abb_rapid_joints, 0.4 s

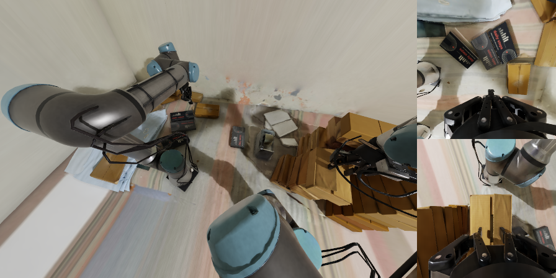R joints 60 -121 113 -84 -90 -33, 308 -331 314, 3 -1 -100, -5 100 -1, 49. L joints 104 -105 112 -101 -104 84, 367 468 276, 12 -23 -97, 94 35 4, 1. Camera -124 2 760, 50 33 -80, 55 -84 0
T_ROB_R: MoveAbsJ [59.6,-120.7,113.3,-84.4,-89.9,-33.1], vmax, fine, tool0;
T_ROB_R: g_MoveTo 48.8;
T_ROB_L: MoveAbsJ [104.5,-104.9,112.2,-101.1,-104.3,83.8], vmax, fine, tool0;
T_ROB_L: g_MoveTo 0.6;

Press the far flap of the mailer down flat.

T_ROB_R: MoveAbsJ [57.1,-120.4,113.9,-83.4,-87.7,-35.5], vmax, fine, tool0;
T_ROB_R: g_MoveTo 49.4;
T_ROB_L: g_MoveTo 0.2;
